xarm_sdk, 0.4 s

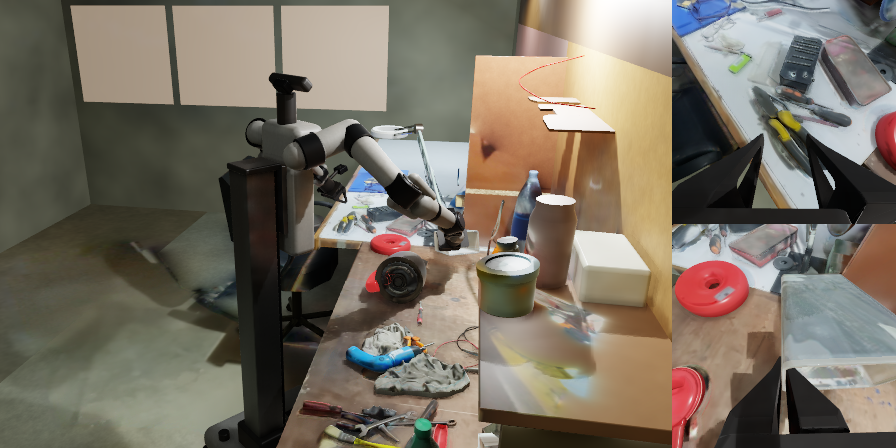R 511 -256 72, 43 64 -64, 84 -54 3, 4. L 477 275 121, 70 0 -71, 0 -100 1, 51. Base. Camera -1028 -1514 868, 60 72 -34, 77 -64 0
right.set_servo_cartesian([511.0, -256.5, 72.1, 177.7, -50.0, 59.2])
right.set_gripper_position(35)
left.set_servo_cartesian([476.9, 274.8, 120.7, 179.6, -44.4, 0.3])
left.set_gripper_position(485)
base.move(0.0, 0.0, 0.0)

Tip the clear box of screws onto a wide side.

right.set_servo_cartesian([504.8, -261.1, 45.6, 178.6, -57.7, 58.4])
right.set_gripper_position(0)
left.set_servo_cartesian([476.9, 274.7, 120.4, 179.6, -44.4, 0.2])
left.set_gripper_position(487)
